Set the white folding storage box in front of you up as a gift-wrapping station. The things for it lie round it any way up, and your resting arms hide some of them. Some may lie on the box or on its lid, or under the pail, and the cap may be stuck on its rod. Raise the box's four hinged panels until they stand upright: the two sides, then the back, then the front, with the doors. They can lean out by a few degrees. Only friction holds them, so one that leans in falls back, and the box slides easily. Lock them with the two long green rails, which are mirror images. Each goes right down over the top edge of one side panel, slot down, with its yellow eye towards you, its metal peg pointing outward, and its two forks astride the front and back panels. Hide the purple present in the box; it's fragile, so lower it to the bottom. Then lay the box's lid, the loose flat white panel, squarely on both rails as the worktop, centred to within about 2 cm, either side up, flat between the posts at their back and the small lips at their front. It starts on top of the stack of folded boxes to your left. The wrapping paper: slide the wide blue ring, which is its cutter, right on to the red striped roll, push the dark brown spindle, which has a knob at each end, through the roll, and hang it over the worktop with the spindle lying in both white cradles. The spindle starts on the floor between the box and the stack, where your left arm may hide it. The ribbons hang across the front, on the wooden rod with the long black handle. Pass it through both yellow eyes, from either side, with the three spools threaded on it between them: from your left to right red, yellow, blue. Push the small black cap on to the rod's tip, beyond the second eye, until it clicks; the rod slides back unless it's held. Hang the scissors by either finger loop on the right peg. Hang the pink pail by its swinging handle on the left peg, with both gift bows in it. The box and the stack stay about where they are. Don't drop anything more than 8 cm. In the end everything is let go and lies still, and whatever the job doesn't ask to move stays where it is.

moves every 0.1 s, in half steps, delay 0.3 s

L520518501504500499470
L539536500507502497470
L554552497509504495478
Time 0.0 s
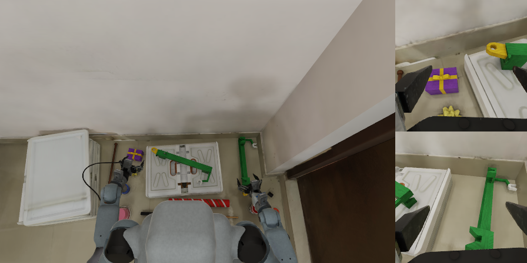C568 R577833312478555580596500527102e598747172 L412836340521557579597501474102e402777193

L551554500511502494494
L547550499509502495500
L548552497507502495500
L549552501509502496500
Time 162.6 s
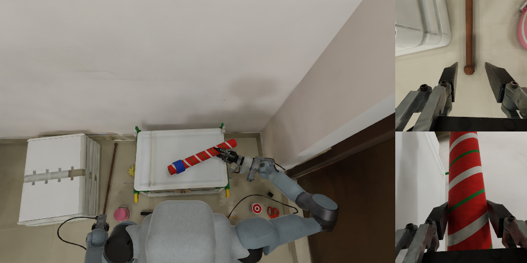C568 R527791337407497536510402517050e628733252 L358877246468591525594534497037e412753162

hold
L499500496
hold
hold
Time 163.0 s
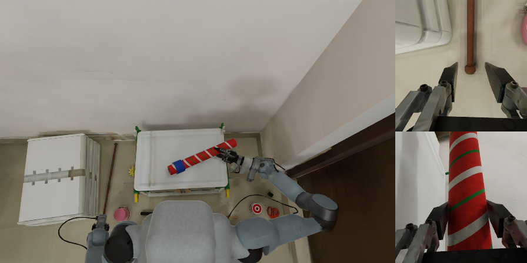C568 R527791337407497536510402517050e628733252 L357878246467591524594534498037e411753163

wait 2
L493520503
L489536506
L489538506
L493522503
L493518503
L493518505
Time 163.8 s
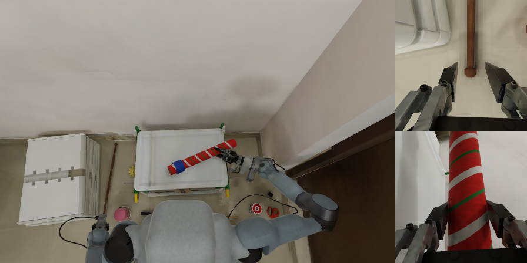C568 R527791337407497536510402517050e628733252 L356881246467591524594534498037e410755165

L495520504
L495516504
L495516504
L493514505
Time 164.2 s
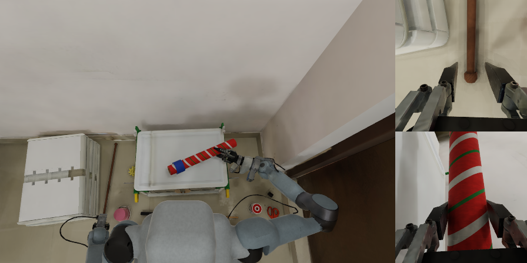C568 R527791337407497536510402517050e628733252 L355886247467591524594534498037e409759167

L494514502
L496512501
L499506503498498501463
L501502502498498501463
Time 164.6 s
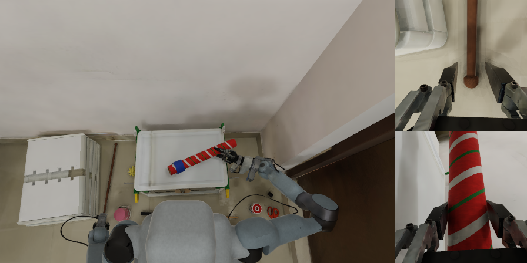C568 R527791337407497536510402517050e628733252 L354889247467591524594534498037e409760169

L501500502500500500475
L501500502500500500489
L501500502500500500489
L503500501500500500489
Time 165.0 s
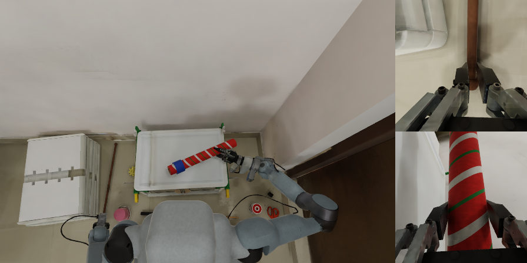C568 R527791337407497536510402517050e628732251 L353890247467592523594535498012e408761170

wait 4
R520496501500510500490 L501470502503502501490
R539490502499520498490 L500440500
R533492498499516498490 L497448499
R529492498501512497490 L500446506506504504490
R539492500500516496490 L501434504511508507490
R555490503500518494490 L500424500512508508490
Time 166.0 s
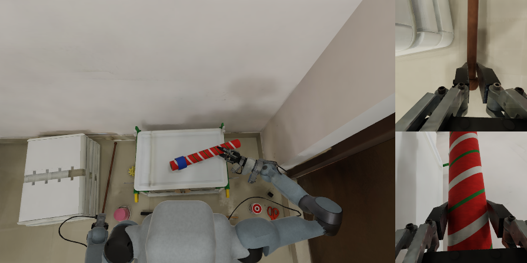C568 R532790338410498544510402516050e630729248 L353883247466591524594535498012e409757167

R532494499500510496490 L497448499507504506490
R530498501502504495490 L500448504509508507490
R544500505503502490490 L498434507515512511490
R561500509504504488490 L499426498516512513490
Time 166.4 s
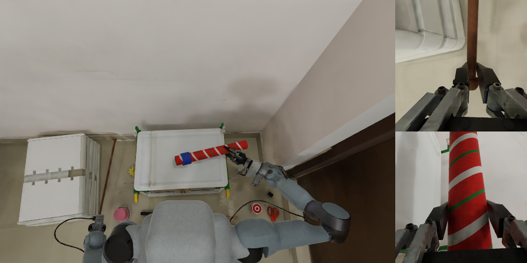C568 R540788339416501554508401514050e632723242 L353871247464588530592539496012e411749160

R542496510503504492490 L499450498512506508490e501450480
R530498506504500494490 L498450501511506507490e496448482
R530498506503498492490 L501436504514512510490
R543500512505498490490 L499424498516512513490
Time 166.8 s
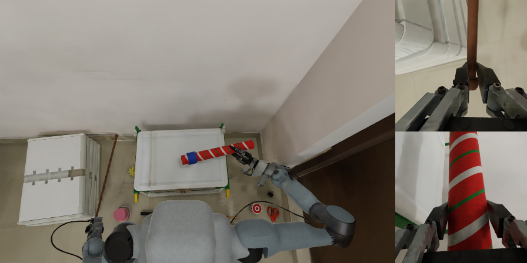C568 R549788339417505556502401512050e633720240 L353859248460582541588546494012e415740155

R529498508503498492490 L499450496510508509490
R513498506 L501450502510508509490e493450492
L500436506515512511490e490438491
L503430503515514511490
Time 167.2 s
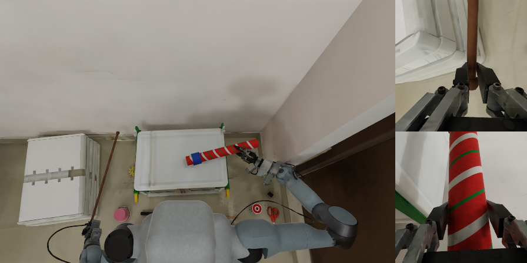C568 R555788340417508554497401510050e633718239 L353847248458574552585553493012e417730151

L499458498507508508490
L497456510509512512490
L500438523513518517490e482458503
L497448516509514514490e476456505
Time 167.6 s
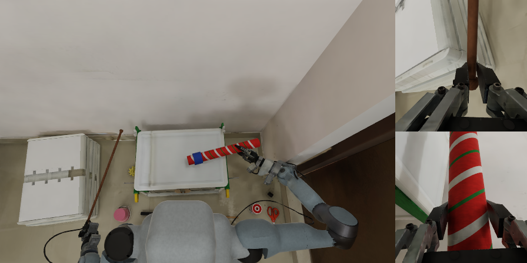C568 R556788341417509554496401510050e633718239 L354836249457566562580560492012e417720149

L504456526508520516490
L504450539510524522490
L498468524507514512490
L497470525507516512490e479490506
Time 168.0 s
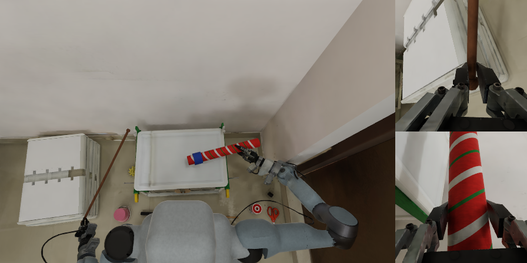C568 R556788341417509554496401510050e633718239 L353826252457557570573567490012e415714149

L498458539508524521490e473492508
L498452546509526524490
L496450546510526526490
L496450546510526526490
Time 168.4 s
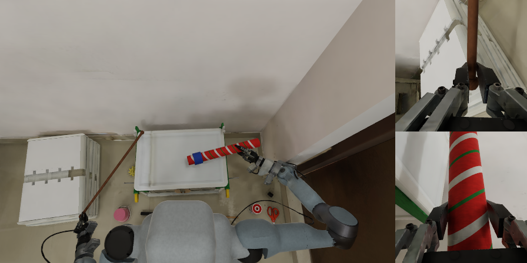C568 R556788341417509554496401510050e633718239 L354818259461548579563576485012e413713150

L495448549511528524490
L495450549511528524490
L494450547509526524490
L495470527506514515490
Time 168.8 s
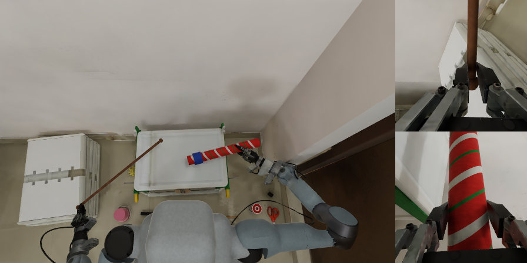C568 R556788341417509554496401510050e633718239 L354808269471535589544588480012e409713151

L494474524507512512490
L497472527508516514490
L496468529506516515490
L496482517504510509490
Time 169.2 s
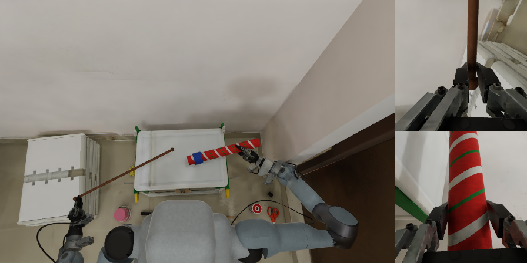C568 R556788341417509554496401510050e633718239 L354798278483525595525595480012e403715154

L497484514503508507490
L497486514503508507490
L497484516503508507490
L496488512502506506490
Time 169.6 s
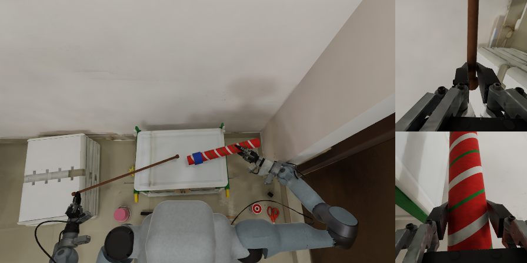C568 R556788341417509554496401510050e633718239 L354794282490520597515597481012e400716155

L498488511502506506490
L498488511502506506490
L497488510504506505490
L497490508504504505490
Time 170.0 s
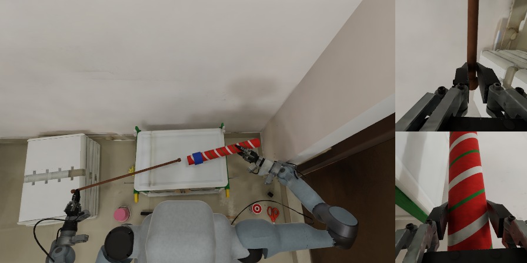C568 R556788341417509554496401510050e633718239 L354791285494518598510598482012e398716156

L497496503e489492506
Le489490506
hold
hold
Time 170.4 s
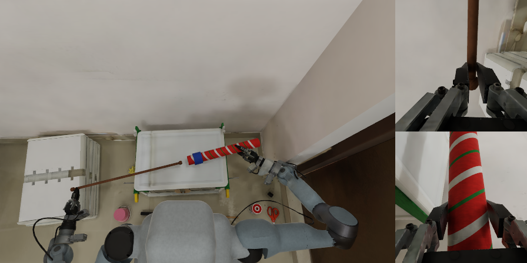C568 R556788341417509554496401510050e633718239 L354789287497516599506599484012e397717157

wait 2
L518496497
L535494495498498501490
L535494497
L532496505
